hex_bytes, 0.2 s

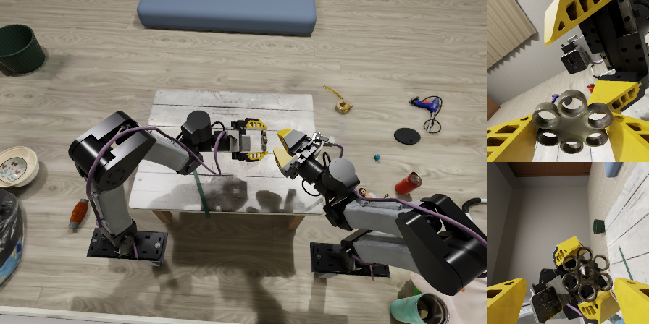R 100 648 387, -69 -3 72, -2 100 2, 82. L 59 669 408, 100 2 4, 3 49 -87, 61. Camera 1137, 1 89 45, 100 -1 0

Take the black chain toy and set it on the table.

7DC8227767B07FB7DF24A7017156838545BB84C77F
